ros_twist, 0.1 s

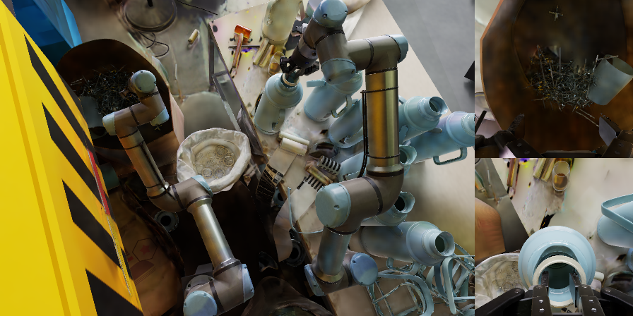R 727 -150 968, 7 0 -100, -25 -97 -2, 27. L 936 462 693, 47 32 -82, -57 82 0, 87. Camera 267 214 1782, 23 -13 -96, -19 -98 9

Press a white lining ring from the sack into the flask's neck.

right_twist: {linear: {x: 0.000, y: 0.000, z: 0.000}, angular: {x: 0.00, y: 0.00, z: 0.00}}
right_gripper: {position: 0.043}
left_twist: {linear: {x: 0.000, y: 0.000, z: 0.000}, angular: {x: 0.00, y: 0.00, z: 0.00}}
left_gripper: {position: 0.087}
